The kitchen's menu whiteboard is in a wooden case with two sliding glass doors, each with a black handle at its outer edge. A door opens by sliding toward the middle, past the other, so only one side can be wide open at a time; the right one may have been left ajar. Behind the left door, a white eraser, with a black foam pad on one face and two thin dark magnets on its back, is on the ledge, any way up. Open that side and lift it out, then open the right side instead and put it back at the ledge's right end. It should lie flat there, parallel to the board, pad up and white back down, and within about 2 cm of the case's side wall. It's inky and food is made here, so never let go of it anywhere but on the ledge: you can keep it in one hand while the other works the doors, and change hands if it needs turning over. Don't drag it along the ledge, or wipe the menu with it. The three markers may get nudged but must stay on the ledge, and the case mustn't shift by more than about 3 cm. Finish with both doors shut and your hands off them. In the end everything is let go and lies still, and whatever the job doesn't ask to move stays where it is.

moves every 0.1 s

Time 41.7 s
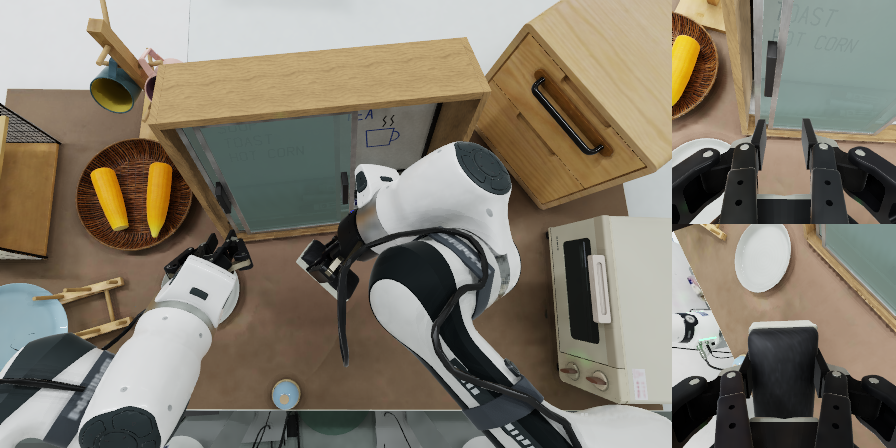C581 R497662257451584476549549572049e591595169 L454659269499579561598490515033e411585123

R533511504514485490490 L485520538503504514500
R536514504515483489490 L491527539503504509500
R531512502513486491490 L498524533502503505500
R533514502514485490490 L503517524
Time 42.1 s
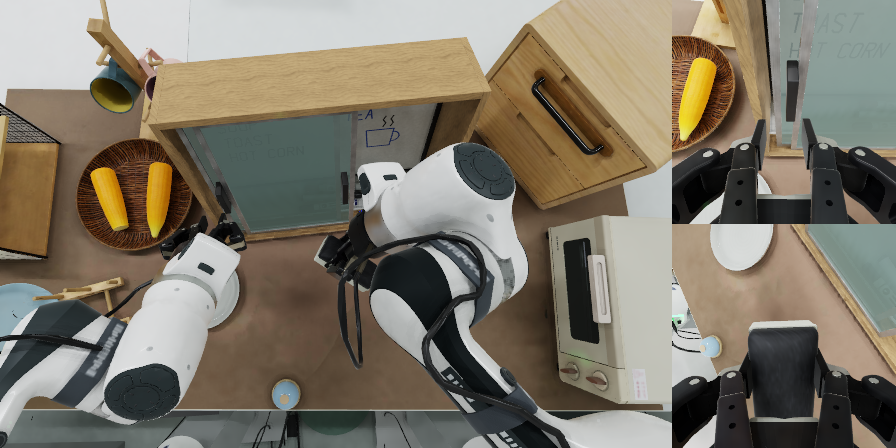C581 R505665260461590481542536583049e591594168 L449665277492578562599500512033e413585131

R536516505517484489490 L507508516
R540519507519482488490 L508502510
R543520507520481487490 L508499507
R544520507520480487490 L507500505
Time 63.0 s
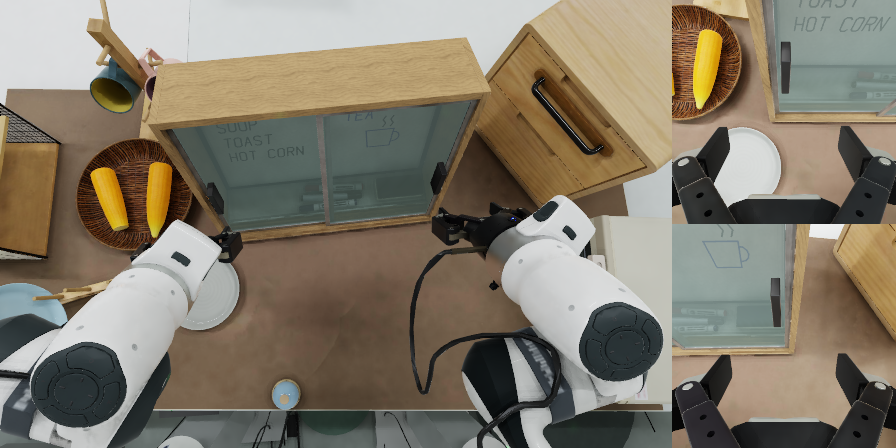C581 R561655280496587549600500510087e599584135 L448655269495589546599500511088e411585127

R491498502496499500500
R491502504497499500500
R491502505
R490501505
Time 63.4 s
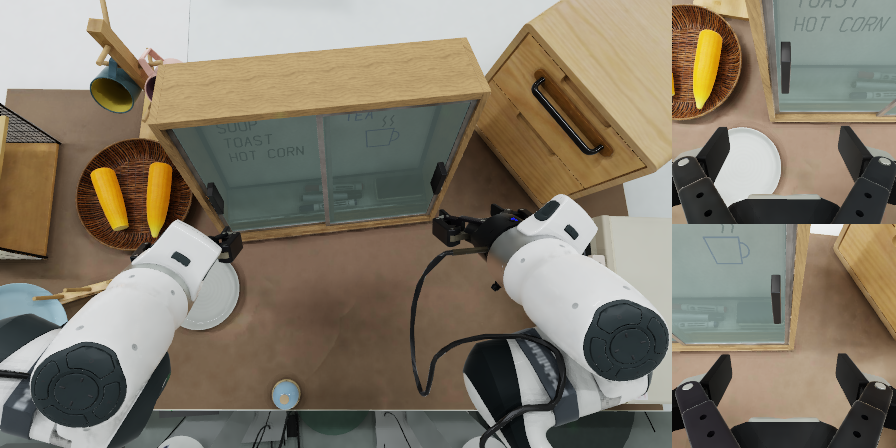C581 R561655279496588548600499510087e599584135 L448655269495589546599500511088e411585127

R491500506
R493500506
R496500505
R499500503
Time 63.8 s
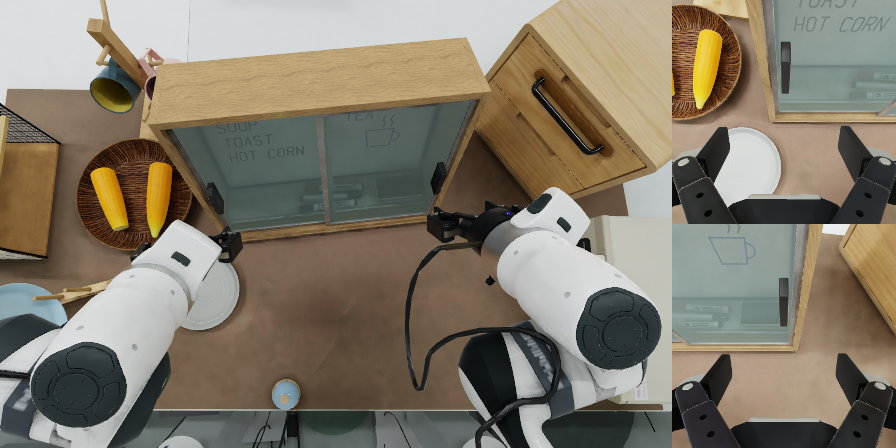C581 R558655281495588547599500511087e599585137 L448655269495589546599500511088e411585127

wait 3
R501500498
R501500498
R501500498
R501500498
R501500498
R501500498
R501500498
R501500498
R501500498
R501500498
R501500498
hold
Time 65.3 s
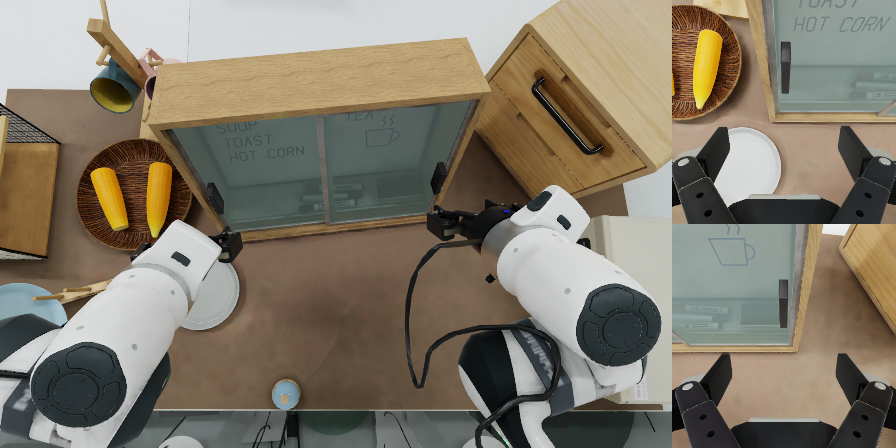C581 R558655281495588547599500511087e599585138 L448655269495589546599500511088e411585127

hold
hold
hold
hold
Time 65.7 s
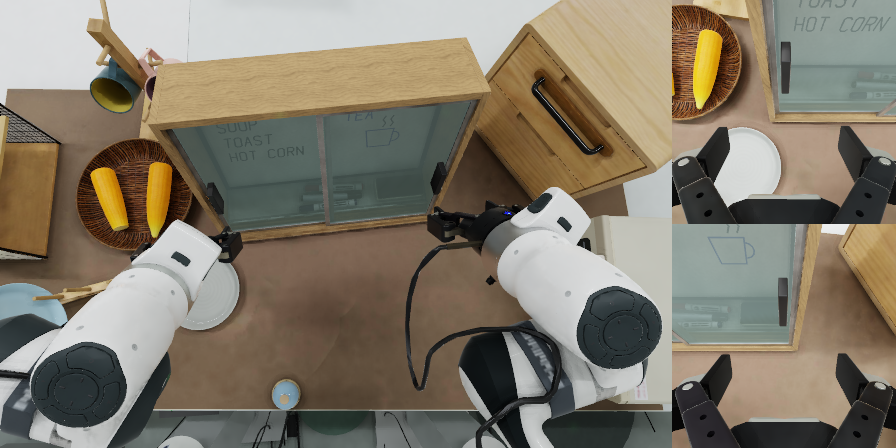C581 R558655281495588546599500511087e599585137 L448655269495589546599500511088e411585127

hold
hold
hold
hold
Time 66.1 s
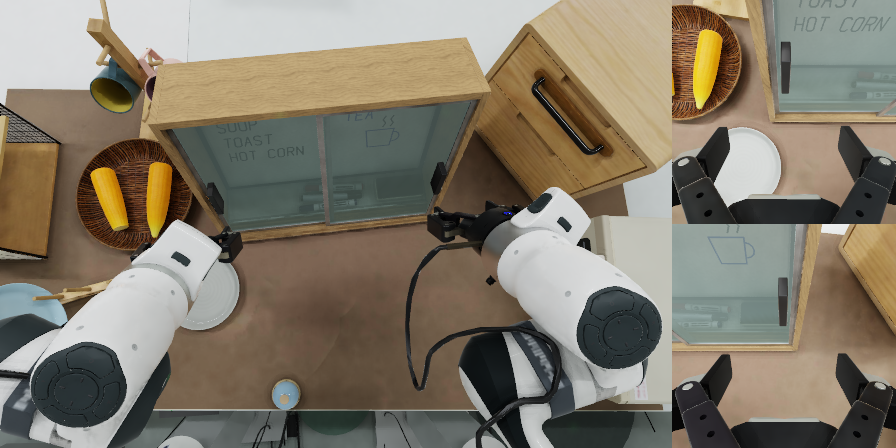C581 R558655281495588546599500511087e599585137 L448655269495589546599500511088e411585127

done
